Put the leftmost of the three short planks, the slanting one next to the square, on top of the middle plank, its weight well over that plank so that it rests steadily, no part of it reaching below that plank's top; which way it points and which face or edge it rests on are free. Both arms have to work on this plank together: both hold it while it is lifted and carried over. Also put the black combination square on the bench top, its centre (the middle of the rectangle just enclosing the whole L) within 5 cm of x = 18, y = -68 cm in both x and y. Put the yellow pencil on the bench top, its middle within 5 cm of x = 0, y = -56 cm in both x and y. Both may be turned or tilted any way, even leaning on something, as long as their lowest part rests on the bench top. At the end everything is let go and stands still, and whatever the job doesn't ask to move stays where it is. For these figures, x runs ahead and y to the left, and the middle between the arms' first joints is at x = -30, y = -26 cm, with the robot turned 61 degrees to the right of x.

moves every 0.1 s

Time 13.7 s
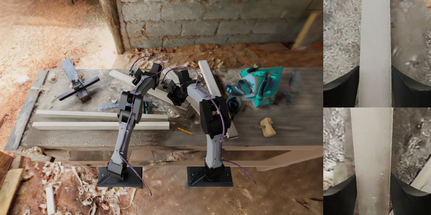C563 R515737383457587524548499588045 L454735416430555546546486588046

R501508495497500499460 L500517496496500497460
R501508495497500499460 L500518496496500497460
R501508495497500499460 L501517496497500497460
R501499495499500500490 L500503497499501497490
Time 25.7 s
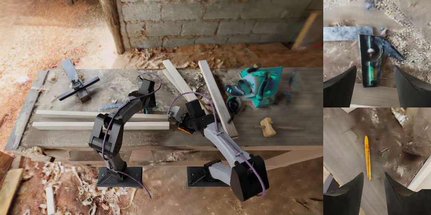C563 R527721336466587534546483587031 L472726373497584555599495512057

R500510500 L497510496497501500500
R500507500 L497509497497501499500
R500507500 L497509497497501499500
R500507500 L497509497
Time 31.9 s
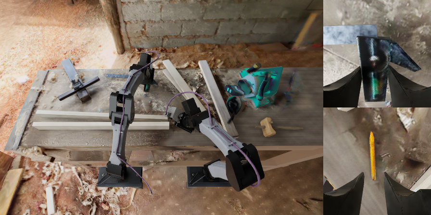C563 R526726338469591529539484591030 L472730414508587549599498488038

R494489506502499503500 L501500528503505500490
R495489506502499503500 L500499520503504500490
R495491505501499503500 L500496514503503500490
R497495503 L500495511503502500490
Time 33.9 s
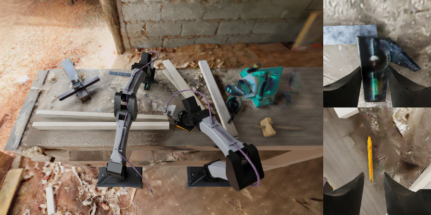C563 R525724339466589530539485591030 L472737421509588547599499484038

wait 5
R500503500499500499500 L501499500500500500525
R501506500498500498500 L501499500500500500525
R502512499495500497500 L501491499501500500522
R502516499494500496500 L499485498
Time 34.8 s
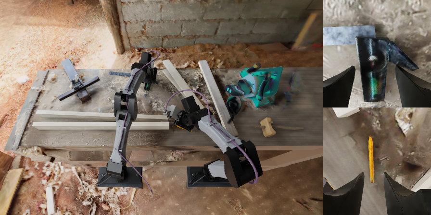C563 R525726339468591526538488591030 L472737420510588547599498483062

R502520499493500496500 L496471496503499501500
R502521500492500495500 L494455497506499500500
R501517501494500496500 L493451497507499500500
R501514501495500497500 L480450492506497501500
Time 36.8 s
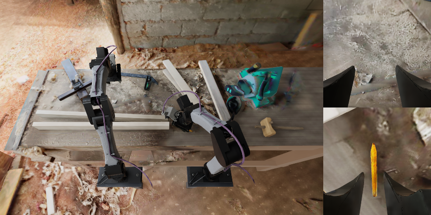C563 R525738339475596510538500593030 L422717407499589545600497509062

R501503499 L484473495505499503500
R501503499 L487473495504499503500
R501502499 L488474495504499503500
R501502499 L489474496504499503500
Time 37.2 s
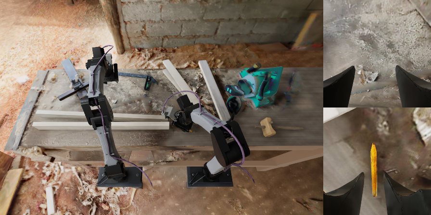C563 R525738339475596510538500593030 L418716406498589545599497510062

R501503499 L489475496504499503500
R501502499 L488475497504499503500
R501502499 L490477497504499503500
R501502499 L493479497504499503500
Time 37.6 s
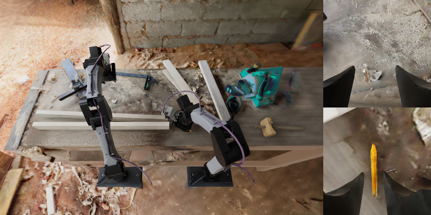C563 R525738339475596510538500593030 L416714406498589545599497511062

R501503499 L496481497503500503500
R501502499 L497481498503500503500
R501502499 L497481498503500503500
R501503499 L497481498503500502500
R501503499 L497482498503500502500
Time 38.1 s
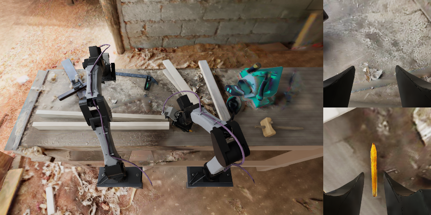C563 R525738339475596510538500593030 L416712406498589546599497511062

R501502499 L497484499503499502500
R501503498 L497491499
R501502499 L498498499
R502502499 L499503500
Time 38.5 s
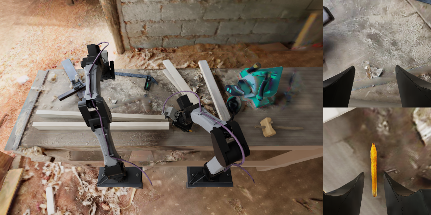C563 R525738339475596510538500593030 L415708406497587549599498510062

R501502499 L499504500
R501502499 L499504500
R501502499 L499505500
R501502499 L500505500
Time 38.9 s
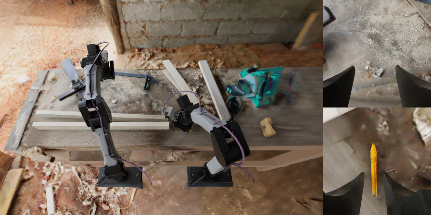C563 R525738339475596510538500593030 L415708406496587549599498511062

R501502499 L500505500
R502502499 L500505500
R502502499 L500505500
R501502499 L500504500
R501503498 L500504500
R501502499 L500504500
R502502499 L500504500
R502502499 L500504500
R501502499 L500504500
R501503498 L500504500
R501502499 L500504500
R502502499499500499470 L500504500
R501502499499500499470 L500504500
R500502497499500500487 L500503500
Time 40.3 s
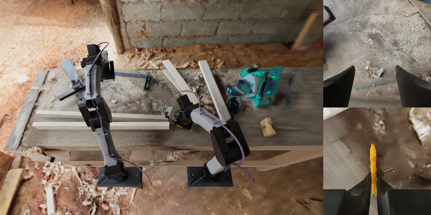C563 R526738340476596512538498592007 L415709406496587548599498511062

R500502496498500501494
R500502496498500501494
R500502496498500501494
R499497497500500502494
R499492497502500502494
R499480499507500505494
R500469501511501507494
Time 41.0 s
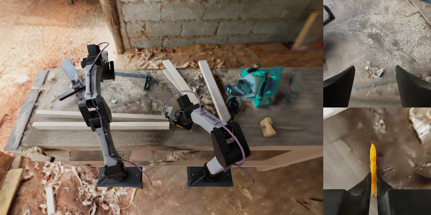C563 R526736340475596514538496592007 L415709406496588548599498511062

R499458503516501509494
R500455504517501509494
R501459502515501508494
R502461502514501508494
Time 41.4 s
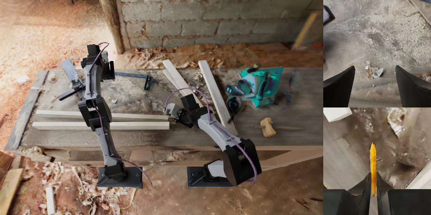C563 R525723342468590531539483590007 L415709406496588548599498511062

R503469500511501507494
R504475499509501505494
R503486497505501504494
R503492496503501503494
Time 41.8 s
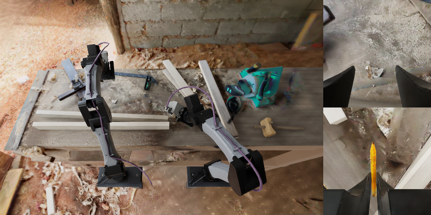C563 R525717343465585539541477588007 L415709406496588548599498511062

R503496495
R502496496
R502495497
R502494497
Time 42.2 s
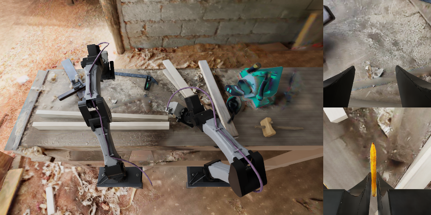C563 R526716343465585539541476588007 L415709406496588548599498511062

R501495498
R500497498
hold
R499500499
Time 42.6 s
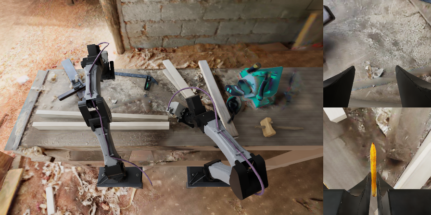C563 R526715342464584541542475588007 L415709406496588548599498511062

R498500499
hold
R493501503499501500494
R487501508498502500494
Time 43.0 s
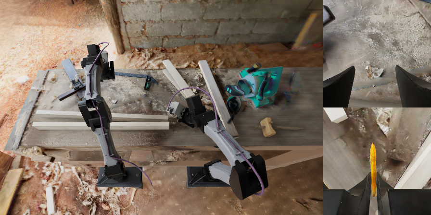C563 R526716342464584540542476588007 L415709406496588548599498511062

R476501517496505500494
R466499525495507499494
R467494528498508500494
R467493529499510500494
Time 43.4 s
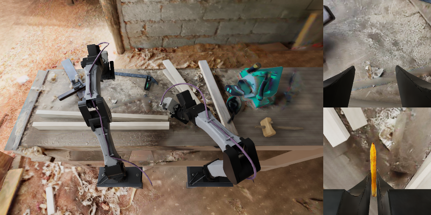C563 R517718347466587535546483587007 L415709406496588548599498511062

R466494530498511499494
R463495531497510499494
R463497530496511499494
R462498529496511499494
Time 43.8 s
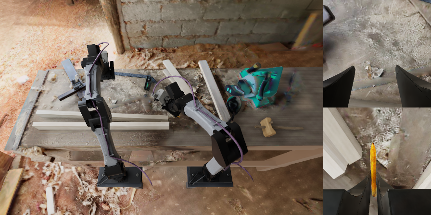C563 R507718356469589533554488583007 L415709406496588548599498511062

R462498529497511499494
R462499528496511499494
R461500529496511498494
R461500529497510499494
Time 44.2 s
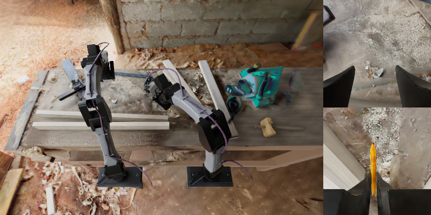C563 R495718365472591529561493579007 L415709406496588548599498511062

R460503528497510499494
R460504527496510498494
R461506526497509498494
R462515523497508498494
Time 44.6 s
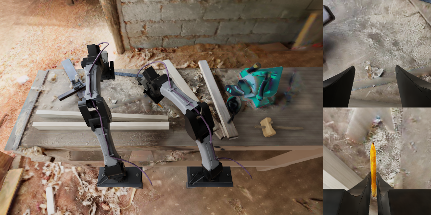C563 R484719373475593526568498573007 L415709406496588548599498511062

R464523519497506497494
R471523514498505497494
R475530509498502496494
R477534506498501496494
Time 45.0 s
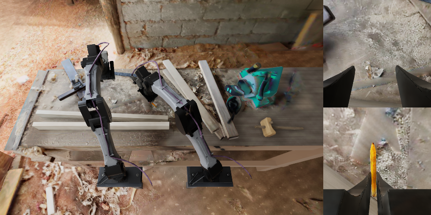C563 R476727378478595522571500571007 L415709406496588548599498511062

R482528505499500496494
R486530501498499495494
R486529501499499496494
R488526502500499497494
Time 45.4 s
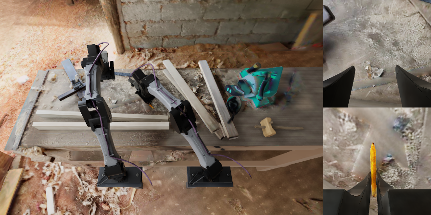C563 R472735378480596518570501571007 L415709406496588548599498511062

R492524500500499496494
R493518501501499497494
R493514502
R494515502501499497494
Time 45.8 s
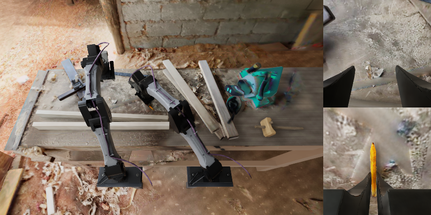C563 R472738378481597517570502571007 L415709406496588548599498511062

R494516501501499497494
R495516500500499497528
R496516499500499496528
R497516499500499496521
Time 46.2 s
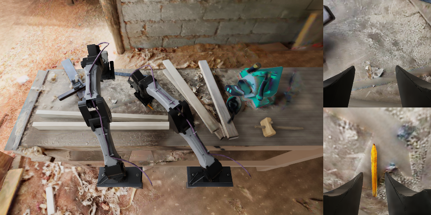C563 R471738379480596518570502571034 L415709406496588548599498511062

R498517499500499496500
R499516499500499496500
R499516498500500496500
R500510498500500497500
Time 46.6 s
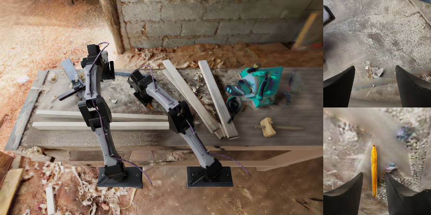C563 R471738379481596519570500571034 L415709406496588548599498511062

R501503497501500499500
R503488497502500501500
R504473496503500502500
R506455495505500504500
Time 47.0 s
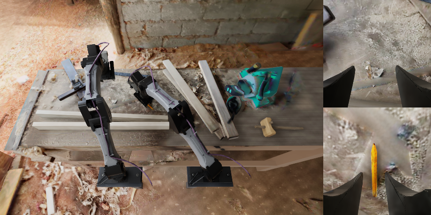C563 R471738378482596519570499571034 L415709406496588548599498511062

R506437496508500506500
R504427499510500508500
R502426501511500509500
R503448499507500506500
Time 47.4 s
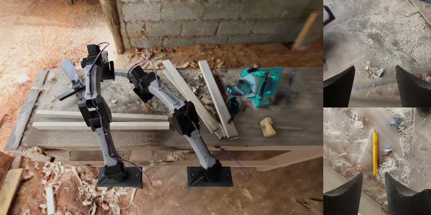C563 R472722378476593526570498571034 L415709406496588548599498511062

R504470497504500503500
R504483497
R503485497
R502482498
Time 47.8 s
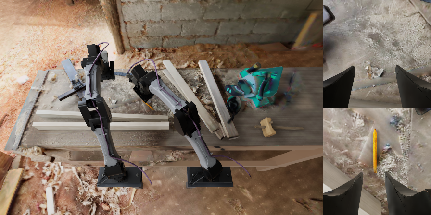C563 R472720377475593527570498571034 L415709406496588548599498511062

R502482498
R502483499
R501485500
R500492500
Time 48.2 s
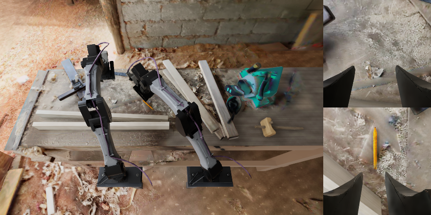C563 R472716377474592529570498571034 L415709406496588548599498511062

hold
R501503500
R501503500
R500503500
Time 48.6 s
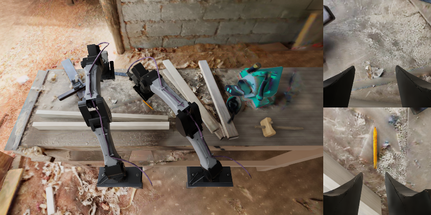C563 R472716377474592529570498571034 L415709406496588548599498511062

hold
hold
hold
hold
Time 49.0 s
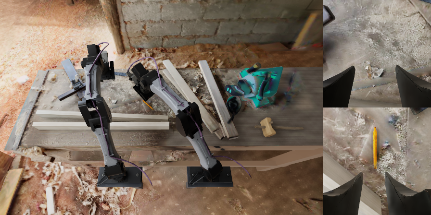C563 R472716377474592529570498571034 L415709406496588548599498511062

hold
hold
hold
hold
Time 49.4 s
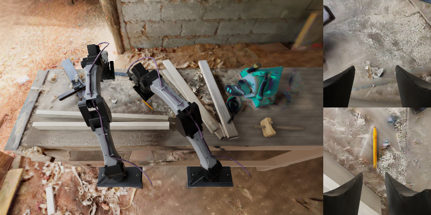C563 R472716377474592529570498571034 L415709406496588548599498511062

hold
hold
hold
hold
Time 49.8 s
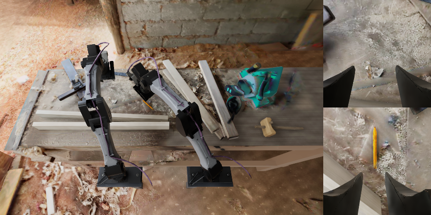C563 R472716377474592529570498571034 L415709406496588548599498511062

done
